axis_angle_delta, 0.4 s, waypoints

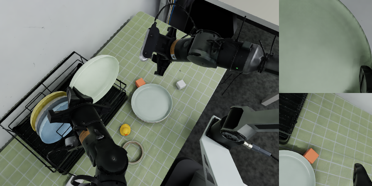R 332 -341 297, 63 -18 -76, 24 -88 41, 23. L 420 -81 354, 89 -38 -24, 45 70 56, 3. Camera 179 -13 773, 21 -35 -91, -84 -55 2

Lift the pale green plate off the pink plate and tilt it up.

right position: -2.6 -4.9 -10.5; rotation: 0.44 0.82 -0.38 30.2; gripper: 2.3
left position: 1.7 3.5 -2.3; rotation: 0.93 -0.33 0.17 30.6; gripper: 0.0
